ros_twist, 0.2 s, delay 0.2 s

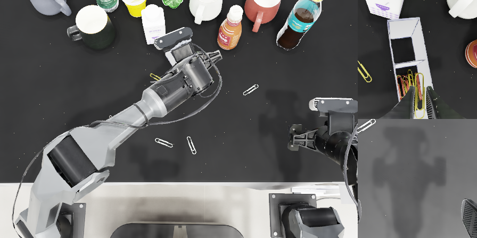R 197 -312 151, 41 -2 -91, -3 -100 1, 98. L 383 -42 112, 48 -3 -88, 31 -93 20, 9. Camera 54 -5 893, 24 -1 -97, -3 -100 0

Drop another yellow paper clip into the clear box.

right_twist: {linear: {x: 0.000, y: 0.000, z: 0.000}, angular: {x: 0.00, y: 0.00, z: 0.00}}
right_gripper: {position: 0.098}
left_twist: {linear: {x: -0.002, y: -0.001, z: -0.002}, angular: {x: 0.00, y: 0.00, z: -0.01}}
left_gripper: {position: 0.005}
